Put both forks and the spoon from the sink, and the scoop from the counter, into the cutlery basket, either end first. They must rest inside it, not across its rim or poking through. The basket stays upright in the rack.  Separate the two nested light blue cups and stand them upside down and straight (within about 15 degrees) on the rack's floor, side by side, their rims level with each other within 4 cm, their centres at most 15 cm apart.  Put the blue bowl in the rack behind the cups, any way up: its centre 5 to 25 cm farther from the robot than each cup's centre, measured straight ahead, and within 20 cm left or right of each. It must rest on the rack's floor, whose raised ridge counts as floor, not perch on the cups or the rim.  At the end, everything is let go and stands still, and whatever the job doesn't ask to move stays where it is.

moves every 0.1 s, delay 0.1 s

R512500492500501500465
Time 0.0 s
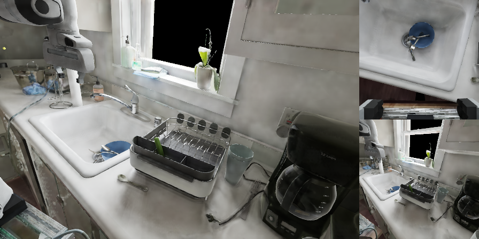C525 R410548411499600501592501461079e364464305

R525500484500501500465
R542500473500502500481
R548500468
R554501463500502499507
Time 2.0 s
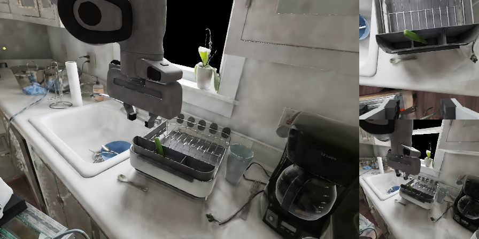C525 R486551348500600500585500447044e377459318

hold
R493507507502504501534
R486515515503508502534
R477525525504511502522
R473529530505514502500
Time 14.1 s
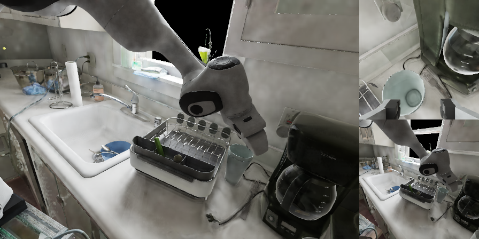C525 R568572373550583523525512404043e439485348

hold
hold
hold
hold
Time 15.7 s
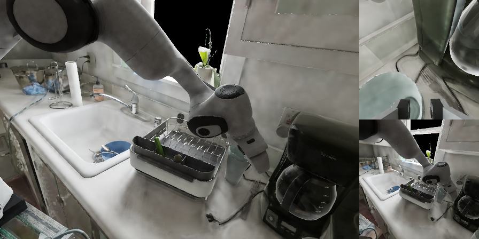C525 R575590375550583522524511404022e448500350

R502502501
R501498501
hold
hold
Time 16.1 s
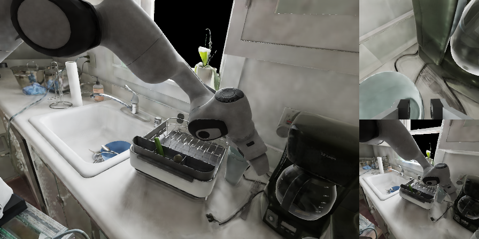C525 R575591375551583522524511404022e449501350

R500500500500499501494
R500500500500499501494
R500499500501500500490
R500499500501500500494
R500500500500500500493
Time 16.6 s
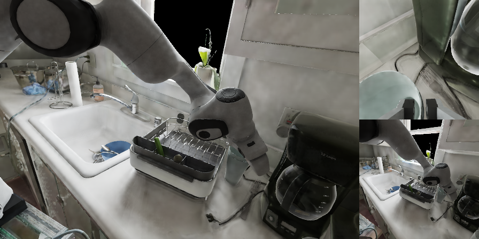C525 R575591375550583523525512404003e449501349

R500500500500500500496
hold
hold
R500500500500500500504
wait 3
R500486500
R500471500
R495458499501500497500
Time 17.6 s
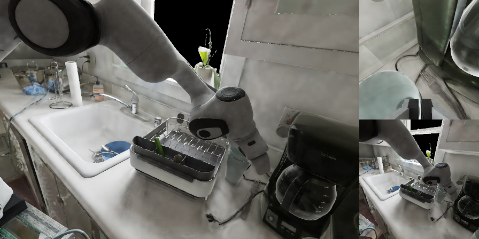C525 R576587375551583523525512404003e448499349

R491456498501500495500
R481455493503501487500
R476448490505501482500
R468465466502507493500
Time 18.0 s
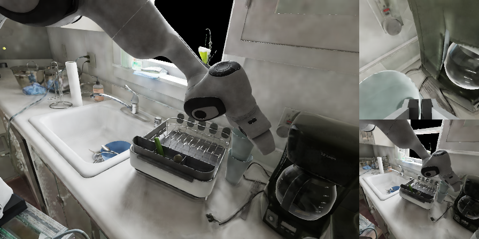C525 R570564373565572526525511404003e439486346

R468487445499512508500
R472501434496515517500
R474502439496515518500
R473505439496516519500
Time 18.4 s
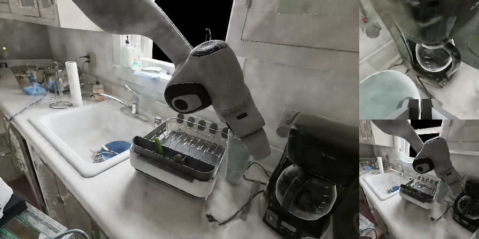C525 R559562351557581514507512401003e429475342

R474505435495516519500
R470511439498516524500
R467516444501516527500
R466525451506515532500
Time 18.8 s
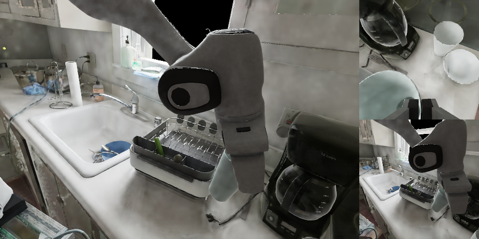C525 R546566325529596501480507402003e426473341

R465533455510514536500
R466542467515513538500
R469543474517512537500
R469543481518511536500
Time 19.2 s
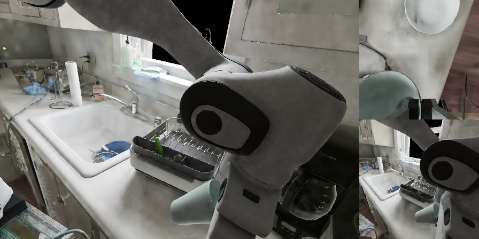C525 R529581308479596516457506410003e436483333

R471541482518511535500
R479535485514509528500
R485531488511507521500
R494527496505503511500
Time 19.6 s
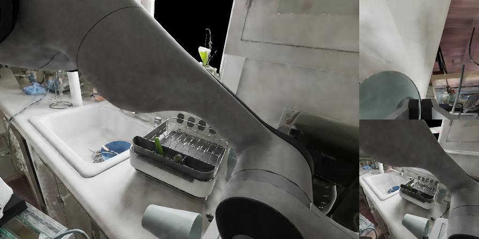C525 R517599301444571543442502419003e451505322

R498526499502501505500
R502526501
R501525501
R501518499
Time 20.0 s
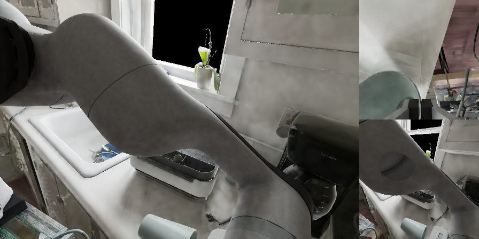C525 R515610300439565546440501420003e454517318

R501512499
R502503500
R502501500
hold
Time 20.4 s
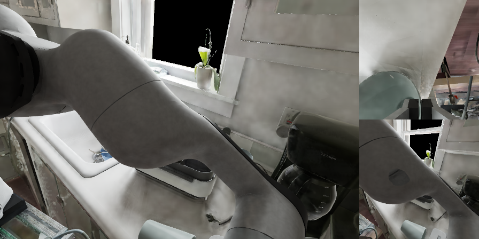C525 R515614300439565546440501420003e455520317

hold
R501500500500501500540
R501500500500501500540
R510492494499499499540
R518484489497498498540
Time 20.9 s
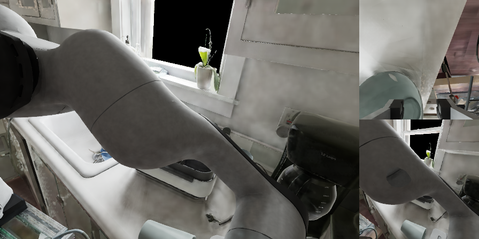C525 R516614300440565546440501420042e455519318

R514466491488493492529
R503456496481488486515
R489455510478487482500
R485476513487493489500
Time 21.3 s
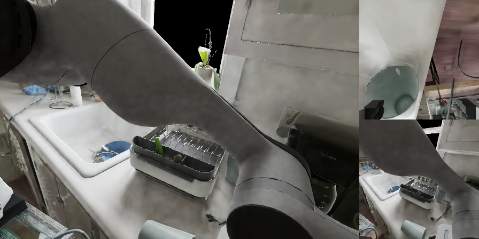C525 R521599297447581526449493414078e451507324

R482487507487494487500
R481493509486496481500
R481489519490497483500
R471497527492498482500
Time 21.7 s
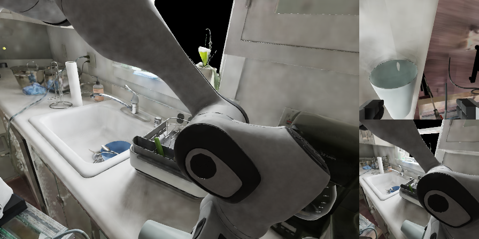C525 R513591305468595504453488412078e435481336

R474508521490499477500
R463510534490500471500
R459508540492500473500
R467509530492500474500
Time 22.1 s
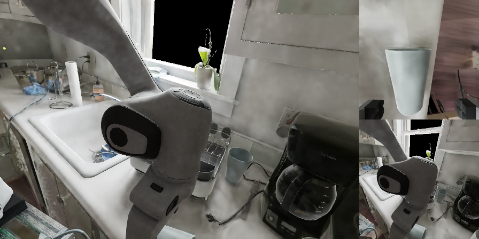C525 R502594317504600492450494413078e418468341

R474508523493501478500
R476507524494500482500
R488503512496500491500
R497500503498500497500
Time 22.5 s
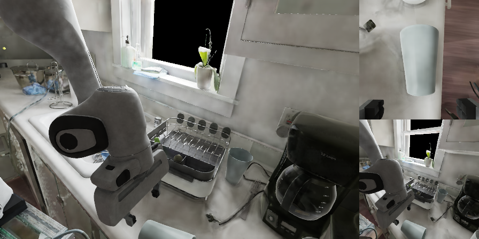C525 R493597325527595484450500414078e412465345

R502499496
R501498498
R499500501
hold
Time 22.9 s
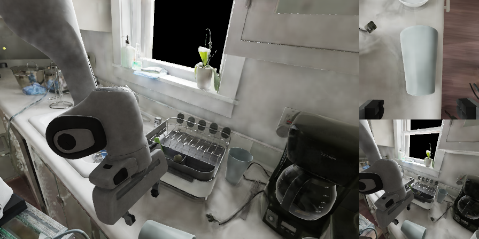C525 R494597325528594483449499414078e412465347

hold
hold
R502512498
R506523495
R510532491500499500500
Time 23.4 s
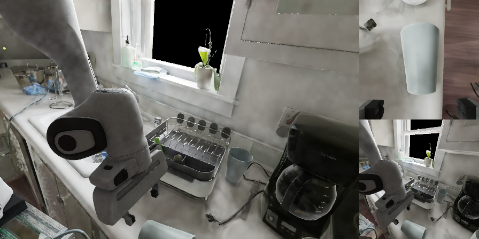C525 R494599325528595483449500414078e415467346

R511533493
R509527497
R508524497
R508522498
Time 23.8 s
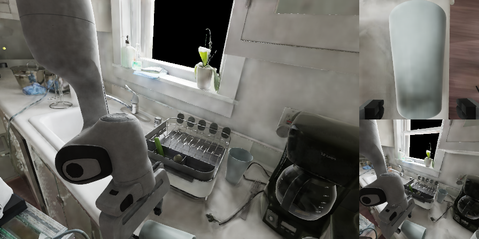C525 R497612322528595484450499413078e428475345

R508522496
R506513497
R503504500
R500499502
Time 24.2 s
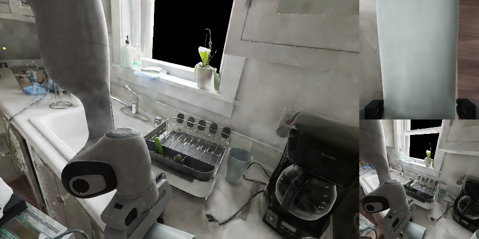C525 R499619321528595484450500413078e434480345

hold
hold
hold
hold
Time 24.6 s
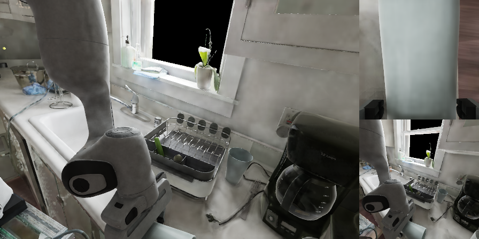C525 R499618321528595484450500413078e434480345

R500500500500499500495
R500500500500499500495
R500500500500499500493
R500500500500500500493
R500500499500500500495
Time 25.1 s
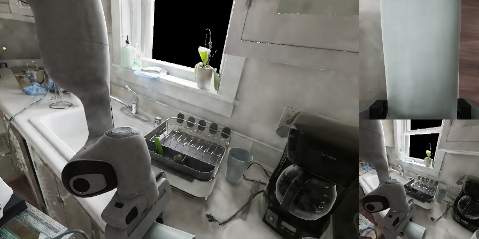C525 R499618321528595484451500413066e434480345

R500500499500500500493
R500500499500500500495
R500500500500500500495
R500500500500500500506
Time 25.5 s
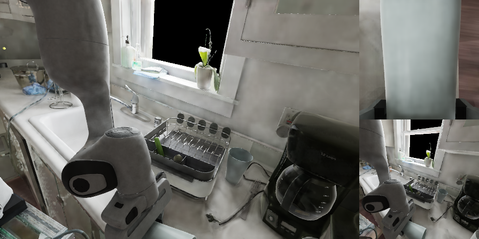C525 R499618321528595484451500413062e433479344

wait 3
R501486501501498502500
R501472503502496504500
R502450504503494507500
R502442504504493508500
R502436507503491510500
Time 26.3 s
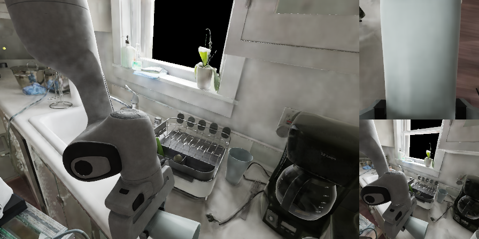C525 R500601323522597489458499409062e419469338

R503435508502489510500
R503434517494484510500
R503436523487480509500
R501448530477476507500
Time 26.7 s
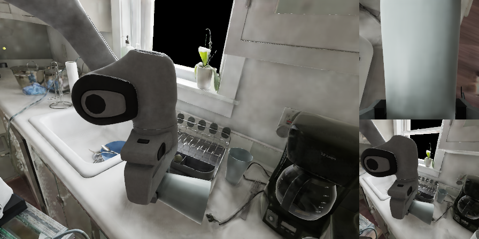C525 R502577328512599488477491403062e402460335

R502458534471472505500
R503469535468471504500
R504472534469472504500
R509474533470473509500
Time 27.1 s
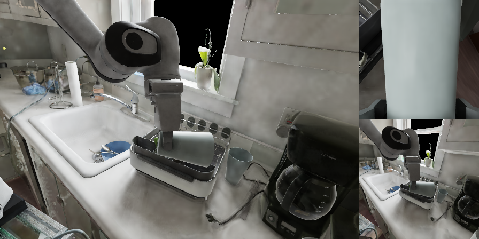C525 R503560342517588455520452415062e395459339

R513478533470473513500
R519484534471476520500
R522488533472479523500
R525491531473483526500
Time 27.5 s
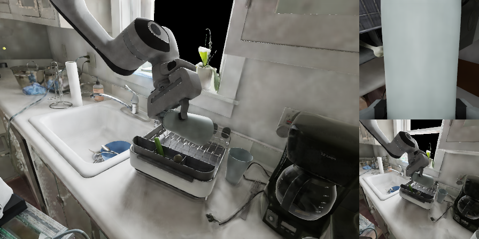C525 R508552357522567429562434457062e402462347

R527493531473484528500
R527494530473485530500
R529494530473485529500
R527496530474486528500
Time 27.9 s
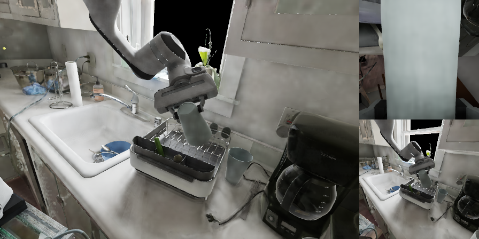C525 R519550371519540410594465504062e420474360

R526499529475486527500
R519517521482490519500
R513532513488494512500
R506544504494498505500
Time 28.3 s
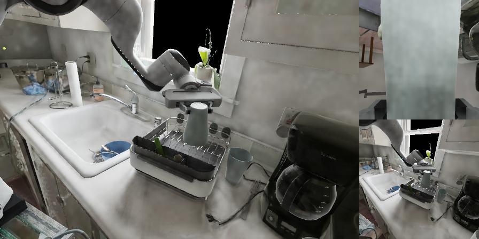C525 R526555380524522406597496524062e429485370

R504544501
R502542500
R501541500
R501533501
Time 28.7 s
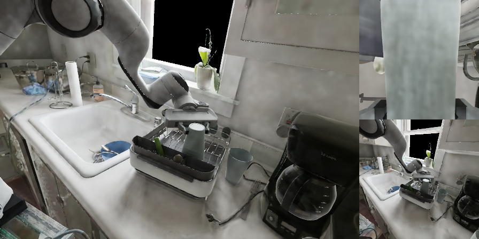C525 R528574381525520405597500525062e435495374

R501525501
R501513501
R501510501
R501505501
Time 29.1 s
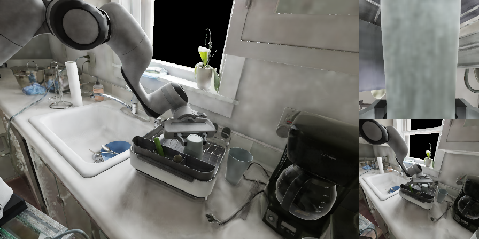C525 R528584381525520405597500525062e438501376

R501502500
R500502500
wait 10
R501501500501500500517
R501501500501500500517
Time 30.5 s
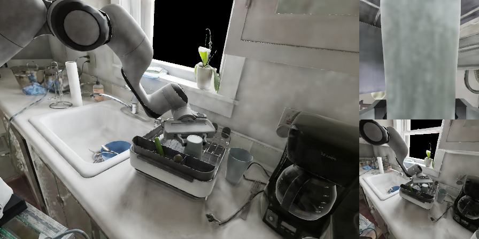C525 R528584381525520405597499525064e438501377

R500485500500500500512
R499468500
R499456498503501499500
R499457496507503497500
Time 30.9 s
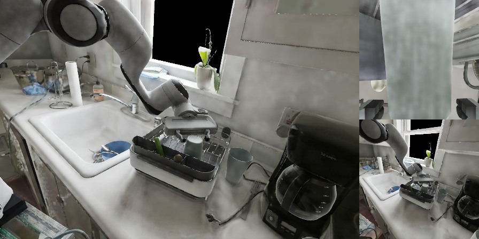C525 R528575381524522405597498524078e436496374

R500471489518508492500
R501483486526512488500
R501492482532515487500
R501493482534516485500
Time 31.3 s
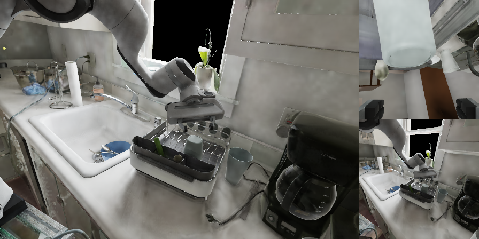C525 R529567376514550415597476502078e431484365

R500494483535516484500
R499493483535515484500
R499494484535515485500
R499494484535515485500
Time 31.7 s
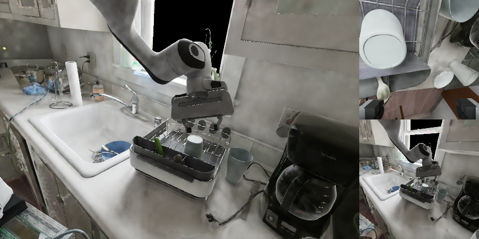C525 R530565370513581443587463467078e425474353

R502496485534516484500
R504497488534516484500
R514503493532519484500
R522506498531521484500
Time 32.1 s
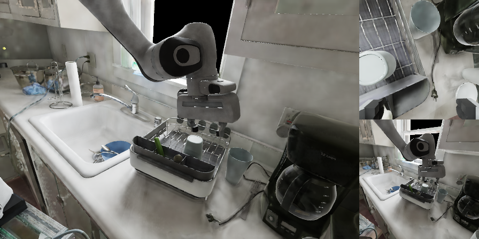C525 R533563365526595484563471428078e418468343

R537515508528524486500
R547521514527526487500
R553524518521524490500
R551523519516522492500
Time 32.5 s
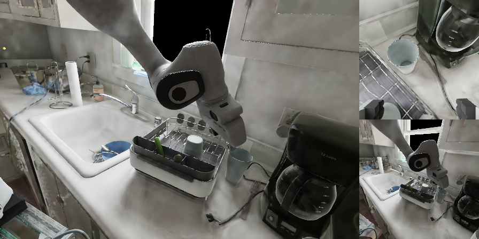C525 R552572368547587511522500402078e429476343

R541516517511517495500
R533511514508513496500
R516505505504506499500
R505500501
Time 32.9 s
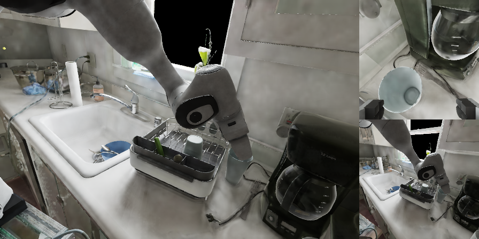C525 R564578373554583511502512401078e439486347

R498496500
R498496500
R498498501
R498498501
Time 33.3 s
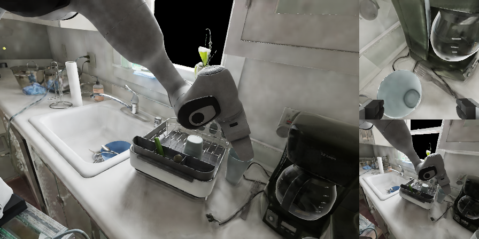C525 R565578373554583511502512401078e440487347

R499498501
R499498501
R499498501
R499498501
R499498501
R499498500
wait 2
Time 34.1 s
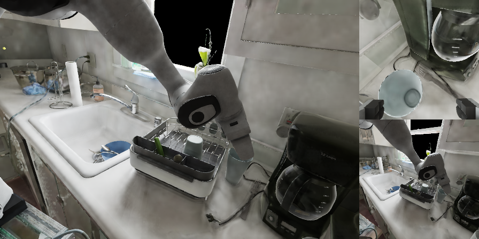C525 R565578373554584511503512401078e440487347

hold
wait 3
R506510501500500500460
R513520503500500500460
R520528504500500499460
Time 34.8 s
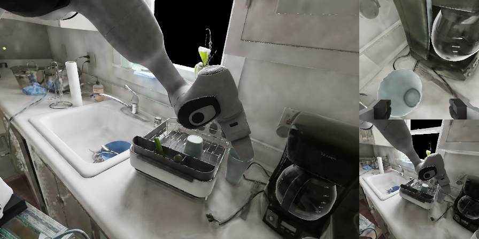C525 R566581373553584511503512401041e442489347

R522528504500500499481
R515522503
R510517502
R505515501
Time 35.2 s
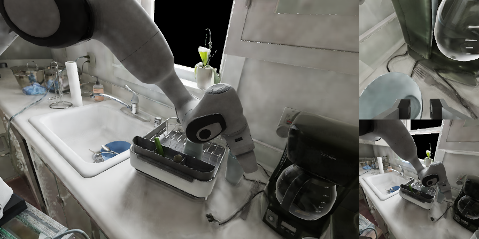C525 R572591374554584512503512401020e448499348

R503515501
R502510501
R502503501
R502498501
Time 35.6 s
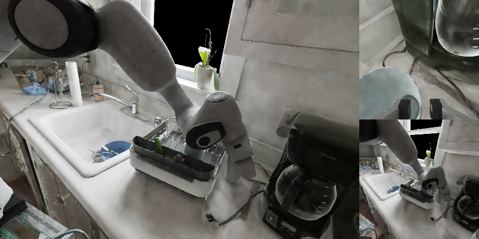C525 R573595374554584512503512401020e449501349

hold
hold
R500500500500500500494
R500500499500500500494
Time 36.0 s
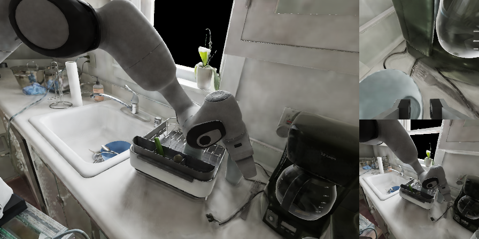C525 R573595375554584511503512401019e449501349

R500500500500500500490
R500500500500500500495
R500500500500500500494
R500500500500500500496
